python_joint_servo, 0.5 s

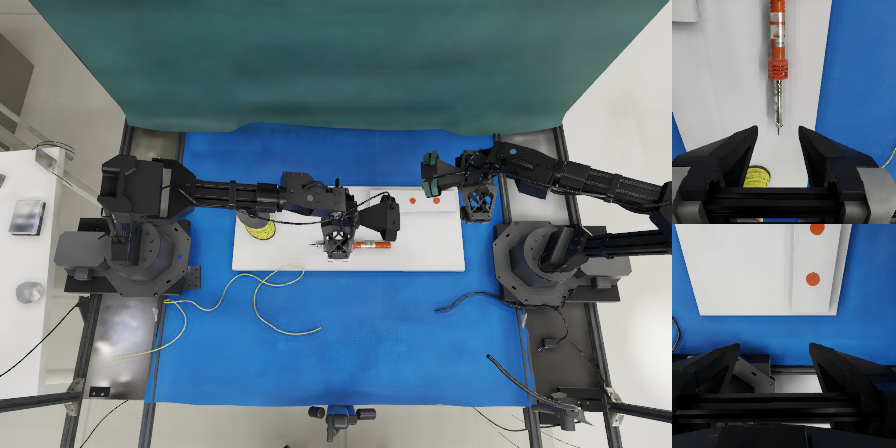R joints -28 -23 42 1 69 -30, 107 -271 153, 0 0 -100, 100 1 0, 64. L joints 4 21 -7 1 70 2, 32 7 126, 1 0 -100, -100 -2 -1, 37. Camera -233 4 1010, 31 1 -95, 2 -100 0
right.servo_j([-0.495, -0.396, 0.735, 0.023, 1.196, -0.516])
right.gripper.move(0.064)
left.servo_j([0.070, 0.371, -0.116, 0.011, 1.225, 0.035])
left.gripper.move(0.037)

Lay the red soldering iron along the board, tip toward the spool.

right.gripper.move(0.065)
left.servo_j([0.072, 0.324, -0.083, 0.008, 1.231, 0.037])
left.gripper.move(0.038)
